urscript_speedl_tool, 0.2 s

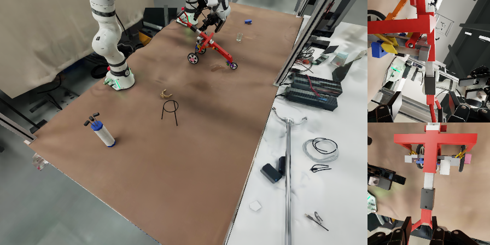R 78 526 1228, -29 87 41, -43 26 -86, 35. L 124 624 1310, -66 -1 -75, 33 -90 -28, 73. Camera 852, -1 82 57, 100 2 0

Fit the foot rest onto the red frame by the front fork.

speedl(in_tool([0.143, 0.054, -0.206, 1.31, 0.26, -0.55]), a=5) # right
rq_move(152) # right
speedl(in_tool([0.042, -0.029, -0.255, 0.52, 0.09, 0.07]), a=5) # left
rq_move(6) # left
